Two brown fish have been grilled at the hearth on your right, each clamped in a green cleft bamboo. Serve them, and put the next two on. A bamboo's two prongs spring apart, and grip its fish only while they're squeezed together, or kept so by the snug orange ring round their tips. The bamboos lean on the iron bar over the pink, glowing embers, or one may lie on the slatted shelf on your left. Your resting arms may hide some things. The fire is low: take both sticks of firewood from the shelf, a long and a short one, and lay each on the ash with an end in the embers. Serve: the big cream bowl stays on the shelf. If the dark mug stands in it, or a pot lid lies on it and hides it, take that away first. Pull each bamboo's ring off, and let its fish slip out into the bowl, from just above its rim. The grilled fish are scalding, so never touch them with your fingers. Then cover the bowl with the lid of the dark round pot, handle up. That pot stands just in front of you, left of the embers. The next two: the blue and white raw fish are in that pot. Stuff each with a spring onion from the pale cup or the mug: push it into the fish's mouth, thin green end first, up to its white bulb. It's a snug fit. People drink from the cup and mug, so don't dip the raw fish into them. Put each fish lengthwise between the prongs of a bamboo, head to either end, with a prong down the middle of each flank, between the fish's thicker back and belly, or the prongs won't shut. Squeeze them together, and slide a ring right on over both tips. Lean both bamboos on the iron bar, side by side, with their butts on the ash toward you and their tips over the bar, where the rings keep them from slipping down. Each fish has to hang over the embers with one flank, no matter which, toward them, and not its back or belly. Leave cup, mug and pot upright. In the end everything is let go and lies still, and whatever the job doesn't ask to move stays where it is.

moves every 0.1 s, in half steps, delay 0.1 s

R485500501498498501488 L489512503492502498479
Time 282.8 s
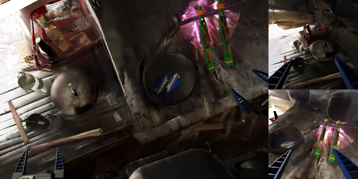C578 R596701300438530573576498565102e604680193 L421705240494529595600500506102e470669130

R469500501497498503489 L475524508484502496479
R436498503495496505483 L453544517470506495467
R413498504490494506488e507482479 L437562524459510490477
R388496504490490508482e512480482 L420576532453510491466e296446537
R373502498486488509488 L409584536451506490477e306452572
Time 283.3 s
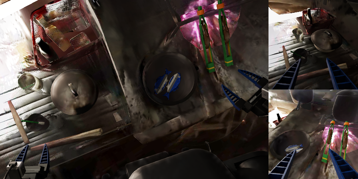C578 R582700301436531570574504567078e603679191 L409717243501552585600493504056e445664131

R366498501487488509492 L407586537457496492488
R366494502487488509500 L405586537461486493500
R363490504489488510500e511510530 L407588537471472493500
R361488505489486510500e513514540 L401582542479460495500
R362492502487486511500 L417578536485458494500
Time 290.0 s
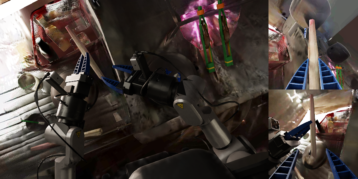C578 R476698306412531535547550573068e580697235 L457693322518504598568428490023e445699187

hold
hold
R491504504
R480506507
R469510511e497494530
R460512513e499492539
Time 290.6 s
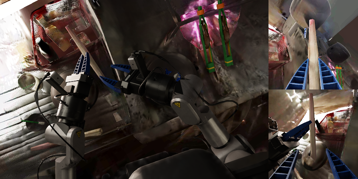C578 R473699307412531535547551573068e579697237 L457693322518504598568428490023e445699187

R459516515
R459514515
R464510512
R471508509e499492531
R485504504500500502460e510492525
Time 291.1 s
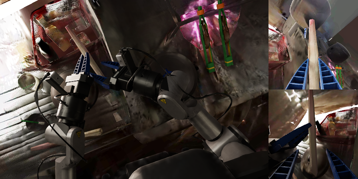C578 R464703311412531535547551572068e575696243 L457693322518504598568428490023e445699187

R496504501500498500460
R500502498500500500460
R500500500500500500465
R500500498500500502478
R499498498500500502482
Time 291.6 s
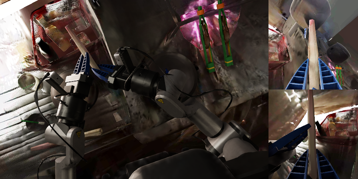C578 R463703311412531535547550573018e576694246 L457693322518503598568428490023e445699187

R499498498500500500482
R499500498500500500482
hold
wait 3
L502500500500500500540
L502500500500500500540
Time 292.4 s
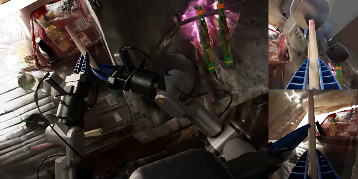C578 R463703311412531535546551573018e576695246 L457693322518503598568428490026e445699187

L500500500500500500532
R503500505 L500500500500500500512
R503500505
R503500503
R503500503
hold
L498500483
L493500468
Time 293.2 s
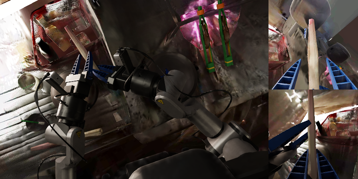C578 R462703311411531535546551573018e577694246 L457693321518503598568428490061e444699185

R516498504500500498490 L485510435496504499500
R532494506499500496490e535488517 L478516410492506498500
R566486510500502492490e556484514 L466544395482512500500
R588480511503502486490 L458564391472520497500
R615484518505506487490 L455578390466516498500
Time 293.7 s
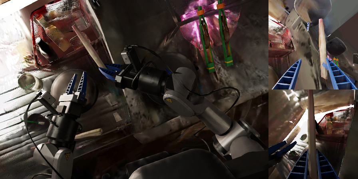C578 R472701312413535535549549572018e584692247 L451698301525511596565425491061e432690168

R629488519505508487490 L459580389462512497500e412376446
R637498519508508485490 L480564413464502495500e488448448
R579498513506506493490e546486472 L481554425466496496500e547506433
R581504513504506493490e541486467 L466556428459478490500
R608500514506506491490 L465556440454464493500
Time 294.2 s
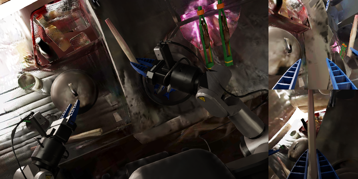C578 R499699316419541541557540572018e604685242 L444715279528540587562423515061e420673155

R640504524510510486490 L471550448454456495500
R639502519507510487490 L477542459458454496500
R639502519507510487490 L480540462458454494500e606578538
R639504521507510487490e547456443 L486538466458456494500e600578563
R641508522507512487490e534464444 L485536468461454493500
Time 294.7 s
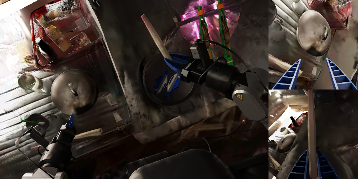C578 R532699320426545549564528571018e621674231 L436731265500575567541439568061e445689154

R641506522507512487490 L485540468458456494500
R643504522507510487490 L488548466474458498500e599532557
R587504513502508492490 L496530483490474498500
R532504506499506498490 L506512493497492497500
hold
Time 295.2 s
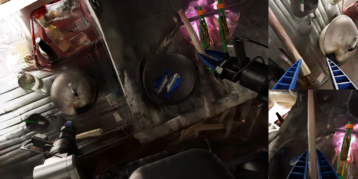C578 R560699324434548557572519567018e627666221 L433740258484588545514457589061e463699168

hold
hold
R514494501502500500490 L499502498500510502500
R530486505504500501490 L497504495501518504500
R565492512503504495490 L492506492504534509500
R591500514502506490490 L492510490503548511500
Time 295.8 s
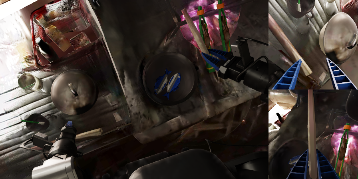C578 R564698325434548558571517568018e627666220 L433740258487587548525456586061e460697165

R615518518499508485490 L487512487503554513500
R627532518496510481490 L487510487504558515500
R631538519495510478490 L485512484504560515500
R631536519493508478490 L487512487504560515500e413448467
R631536519493508480490 L485512486504558515500e417446478
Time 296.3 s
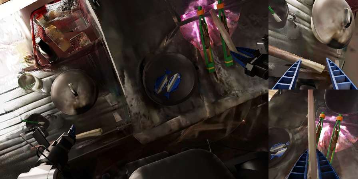C578 R594704329446559560577506564018e630661221 L432743256505583555570458558061e443689154

R629532521495508480490 L487512485504560515500
R627540520495508480490 L487512487504560515500
R624546522495508478490 L489512487504560515500
R603574517491508479490 L490510491505560514500
R584596512488506483490 L488510491505560514500
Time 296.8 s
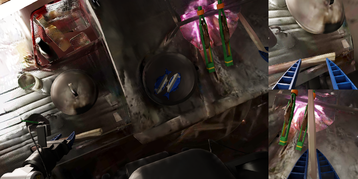C578 R626716333462571559580493559018e631658229 L430745252524583551595468507061e424677153

R549612510487504487490 L487510493507558514500
R526618512487504487490 L489508493507558514500
R480596516490500491490 L490508491504560515500
R446570520494500499490 L487508493504560515500
R433544523 L489508493507560514500
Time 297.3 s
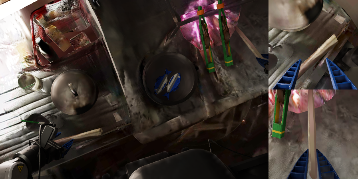C578 R634742335474581552581489558018e626663241 L428748249538584537586482453061e413671161

R429532520 L489508493507560514500
R440520516 L489508493505560514500
R450514513 L489508495505560514500
R471508507 L491508496507556514500
R487502503 L491506496507552514500
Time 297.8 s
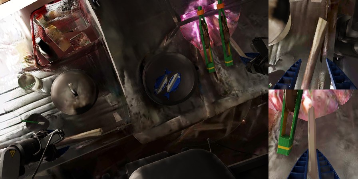C578 R621748339473581552581490558018e623668242 L426751246544588519548495413061e408669172

L491504496503538511500
L494502499502526507500e484482523
L496502499501514502500e487482513
hold
hold
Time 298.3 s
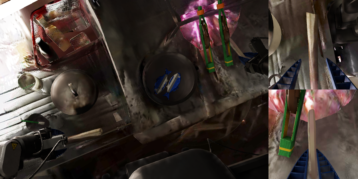C578 R620748339473581552581490558018e623668242 L425752245542590510524500403061e405667177

hold
hold
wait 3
R500500502500500500519 L506512501
R500500500500500500519 L511524505
R500500500500500500515 L517536504
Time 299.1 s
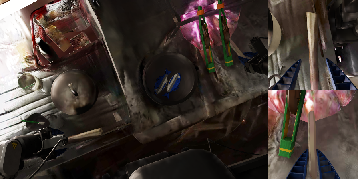C578 R620748340473581552581490558027e623668243 L425754245541590510524500403061e406668177

L521542507
L523546506
L523546508
R503486497 L519540507
R504470493 L515532506
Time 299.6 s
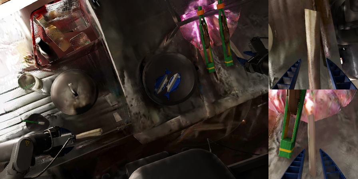C578 R620748340473581552581490558035e623667242 L430764247541590510524500403061e409674180

R501436488 L510516502500500502460
R496412483 L504504501500500502460
R450422478501496506510 L502500500500500500460
R406444471498494516510 L502500500500500500469
R380462467499492520516 L502500500500500500468
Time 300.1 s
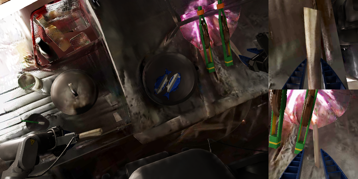C578 R612732336469580551581494558042e629661235 L432767247541591510524500403033e411676181

R378466470500492518511 L502500500500500500468
R374470469500492518516
R371470471499492520511
R372474469499492520507e484530490
R373470471499492520500e481534495
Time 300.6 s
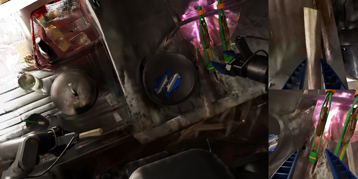C578 R581724328452573548578510562065e628663231 L432767247541591510524500403033e411676181

R369466472501492521500
R369466472501492521500
R367468470501492523500
R369466472501492521500
R369466472499492520500
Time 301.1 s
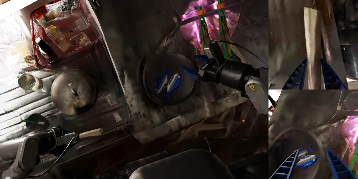C578 R548716321437563545571524566066e622672231 L432767247541591510524500403033e411676181

R367464472501490523500
R367466472501490523500
R369466470499492520500e433556515
R367464470501492521500e423558512
R365462469501492523500
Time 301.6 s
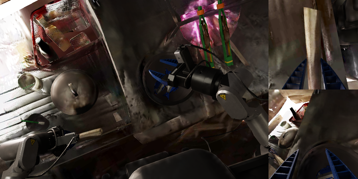C578 R516709314424551541562537569066e609684235 L432767247541591510524500403033e411676181

R367464470499492522500
R367462470499492522500
R383468474499494520500
R397474475500494518500e426526501
R426482482499496512500
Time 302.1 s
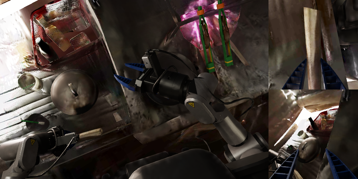C578 R484700308414536536550548572066e591693238 L432767247541591510524500403033e411676181

R449488488500498508500
R476494496
R492500498e504498509
Re508496510
hold
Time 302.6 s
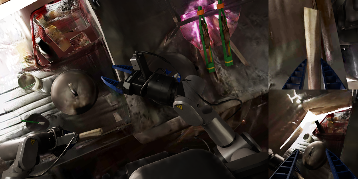C578 R475698306412531535547551573066e584695237 L432767247541591510524500403033e411676181

hold
hold
L500484500
L500470500
L499440506500496498490
L500418510501492494490
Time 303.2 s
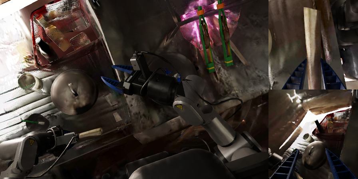C578 R476698306412531535547550573066e584695238 L432763248541591510525499403033e410675181

L510412544504476483490
L520418571505462470490
L526422587508456465490
L525426591508452465490
L527428591508452465490e507512504
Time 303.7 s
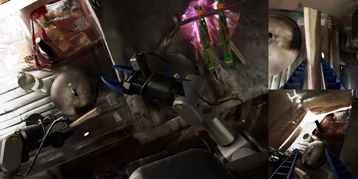C578 R476698306412531535547550573066e584695238 L437741263555579528552494415033e408672180

L526430589509452463490
L528428587509454463490
L528428587507454463490
L528428587507454465490
L528430587508452465490
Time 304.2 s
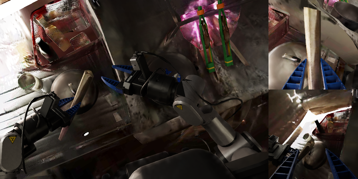C578 R476698306412531535547550573066e584695238 L445723287559556558579475444033e412677181

L528428587508454465490
L529430583509454463490
L531428586510454465490
L533428584508456465490
L532428580510460467490
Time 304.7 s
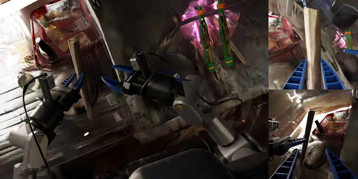C578 R476698306412531535547550573066e584695238 L450705310541535585584449481033e421686184

L529432575509462471490
L520450554507472479490
L514462536506482485490
L502484517502490492490
L502490507
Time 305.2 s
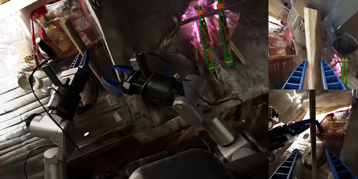C578 R476698306412531535547550573066e584695238 L456693324523524594574433499033e440697194

L498496501
hold
hold
R485504504
R470510511
R455514516
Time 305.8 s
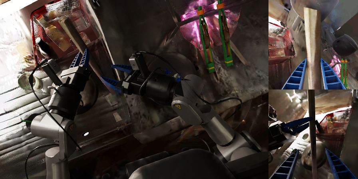C578 R474699307412531535547550573066e583695239 L456692324522523595574433499033e441698195

R448518518498498500500e472494539
R451514517e479492542
R459512515
R478508507500500500460
R490502500500500502460
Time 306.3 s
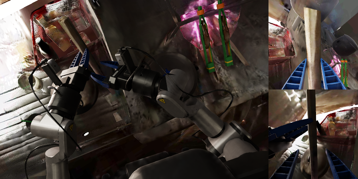C578 R463703311412532535547550573059e577695246 L456692324522523595574433499033e441698195

R498500500500500500460
R499500498498500500466
R499498496498498501478
R497498495500498502481e505498505
R497498497500500500481
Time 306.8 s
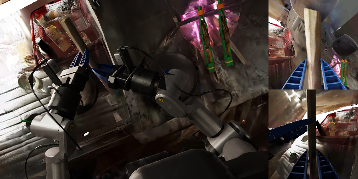C578 R463703311412532535547551573019e576694246 L456692324522523595574433499033e441698195

R497500497500500500481
hold
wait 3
L500502500500500500530
L500502500500500500530
L500502500500502500524
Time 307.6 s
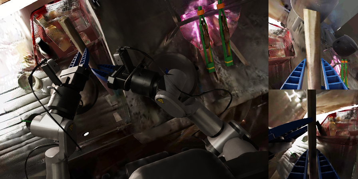C578 R462703311411531534546551573019e576694246 L455692324522523595574433499046e441698195

R505498505 L500502500500500500506
R503498505
R503498505
hold
L496498483
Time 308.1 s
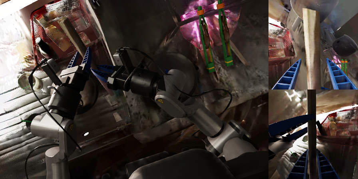C578 R462703311411531534546551573019e576694247 L455692324522523595574433499061e441698194

L493494468
L479506441492500506500
Re515492516 L469520423485498513500
R512488501e526488521 L456562426471496528496
R520474501 L450598434457496541500
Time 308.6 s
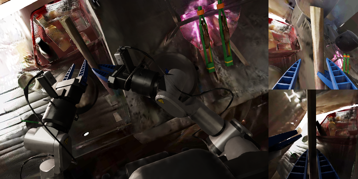C578 R463703311412532535547551572019e579693248 L451696311520533592579439505061e438697186

R544448506 L449608440452496544494
R563430511501500502490 L454606442455496543500
R592428518504502501490 L461594449460496538495
R612438521505504495490 L464586454463498534500
R628468525507508487490e585468488 L473560469474498524500
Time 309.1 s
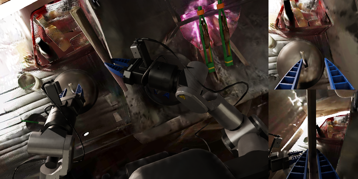C578 R479689313411531534546550573019e591689251 L439723296497570571594478526053e434695184

R632496524508508483490e583468471 L484540482484500517500
R636518525507510481490 L494518492492500508500e480490505
R637524527508512477490 L499506498e472486504
R636526523506510477490
R636526523507510479490
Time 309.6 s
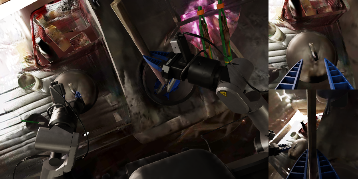C578 R512689319420542543558536573019e612679243 L436730292489577563596491528052e431693186

R638526525507512479490e551464444
R640530524505512479490e540468446 Le479488501
R638526525505512479490 Le473484502
R640528526505512479490
R638526523505512479490
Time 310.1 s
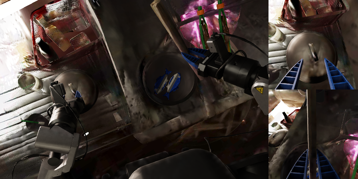C578 R547695324433553552568518571019e624669231 L436730292489577563596491528052e428691186

R638526523505512479490
R636526523505512479490 Le475484502
R638526523505512479490 Le471480501
R636524523505512479490e504494483
R636524523507512481490e501496488
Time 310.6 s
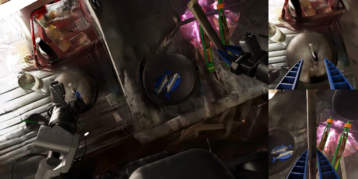C578 R582701330449561560575498566019e629663223 L435730292489577563596491528052e425690187

R636524525507512481490
R638524523507514481490 Le477484503
R635526522505512481490 Le475482502
R635532522502510482490
R624550524494508482490
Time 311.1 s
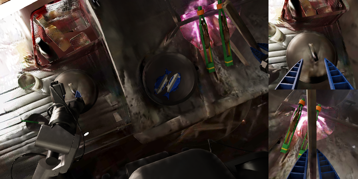C578 R616708335466565567577479560019e629662223 L436730292489577563596491528052e422688187

R614566523486508480490
R596588519478504482490 Le481486502
R586602517473504485490 Le481484504
R545598527476504488490
R508586537480502491490
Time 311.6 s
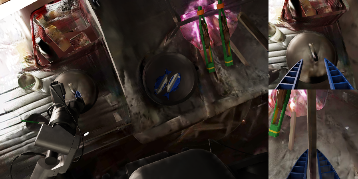C578 R642730338480580556575476561019e628660239 L436730292489577563596491528052e420686188

R469560542491500496490
R451538542
R453528532
R461520524
R482508514
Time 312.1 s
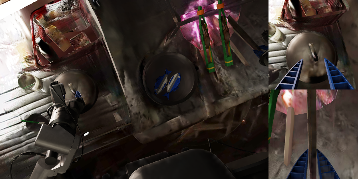C578 R635743346482584551575478563019e622664251 L436730292489577563596491528052e420686188

R494502507
R501498504
R503498505
R503498503
R503498503
hold
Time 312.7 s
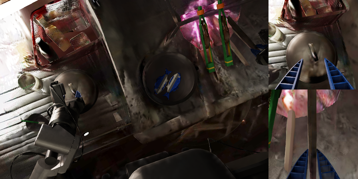C578 R633744347482584551575478563019e621665252 L436730292489577563596491528052e420686188

hold
R501498502499500498519 L498512510
R500500500498500500519 L495524519
R500500500500500500515 L495536530500502500500
L493542535
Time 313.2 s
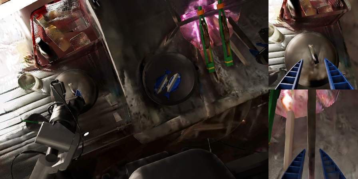C578 R633744347483584551575478562036e621664253 L435733295489577563596491528052e421686189

L494538532500502500500
L496532526
R501486496 L499516514500502500460
R501470494 L501504504500502502460
R499438487502500500500 L502500500500502500463
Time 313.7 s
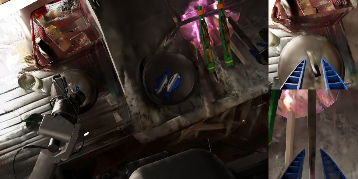C578 R633742347483584551575478562036e622664250 L434741301490576564596491526028e423688193

R493418478503502503500 L500500500500500500482
R456448454510508511500 L498500500500500500484
R415490434514516520500 L498502500500500502485
R394524419514516526508 L500500500500500500485
R393524425517516525508 Le491492502
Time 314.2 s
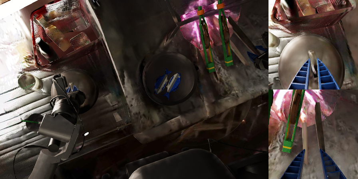C578 R621731338479578559583482553038e627664231 L434740301490576564596491526016e422688193

R393526425516520527508 Le489492503
R388526426516518527500
R397526432515516524500
R409522441513516524500
R436514458508512518500
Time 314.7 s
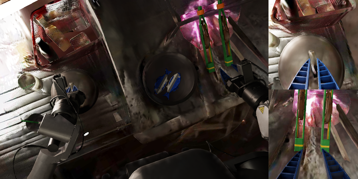C578 R595737321475562574593494537047e614677205 L434740301490576564596491526016e421687194

R456512471505506512500
R480504489503502505500
R491504494e485508494
Re490506498
R498498501
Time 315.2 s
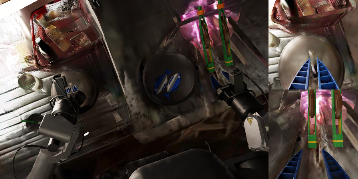C578 R588739316474558577595500533047e606680196 L434740301490576564596491526016e421687194

R497496503
R500498502
R500498502
hold
hold
